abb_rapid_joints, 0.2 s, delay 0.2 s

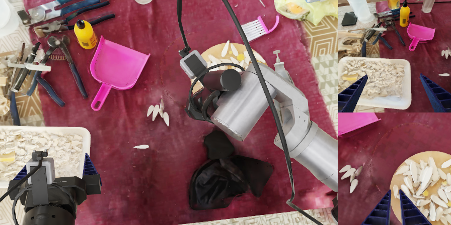R joints -34 -20 32 -92 -24 79 -73, 421 -88 27, 36 17 -92, 42 -91 0, 18. L joints 26 12 -4 -134 13 47 96, 338 231 106, 80 -10 -59, -15 -99 -3, 103. Camera 183 42 1028, 21 -5 -98, -22 -98 0
T_ROB_R: MoveAbsJ [-33.6,-20.4,32.1,-91.6,-23.6,78.8,-73.2], vmax, fine, tool0;
T_ROB_R: g_MoveTo 18.3;
T_ROB_L: MoveAbsJ [26.1,11.8,-4.3,-133.7,13.1,46.5,95.9], vmax, fine, tool0;
T_ROB_L: g_MoveTo 103.4;

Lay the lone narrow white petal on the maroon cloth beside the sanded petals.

T_ROB_R: MoveAbsJ [-33.7,-20.7,33.6,-89.3,-23.8,76.4,-72.8], vmax, fine, tool0;
T_ROB_R: g_MoveTo 17.5;
